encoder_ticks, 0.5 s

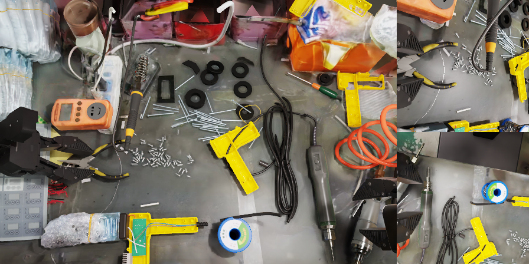R joints -20 -150 21 -155 -61 4 38, 239 -243 205, 6 20 -98, 98 16 10, 44. L joints 115 89 91 -113 40 10 -48, 343 276 39, 10 -61 -79, -98 -20 3, 39. Camera 161 22 749, 35 2 -94, 5 -100 0
1825,347,2292,290,1355,2090,2478,44,3355,3064,3082,766,2503,2157,1499,39

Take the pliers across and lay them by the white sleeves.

1825,347,2292,290,1355,2090,2478,44,3363,3086,3075,814,2497,2127,1491,0
